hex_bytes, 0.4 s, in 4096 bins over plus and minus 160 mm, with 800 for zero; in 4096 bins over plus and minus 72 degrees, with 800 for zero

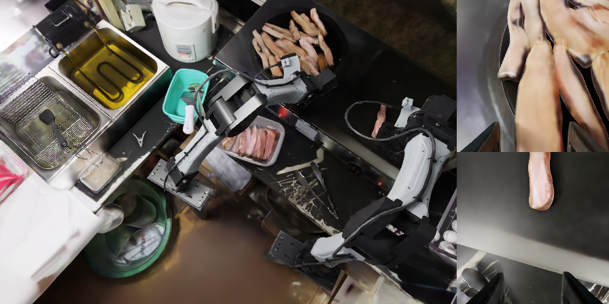R 456 771 304, 13 93 34, 93 0 -36, 41. L 180 854 574, -28 55 79, 94 -1 34, 48. Camera 1007, 0 94 33, 100 0 0

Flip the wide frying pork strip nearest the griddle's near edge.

80080080080080080092F7C38018258018007FD825
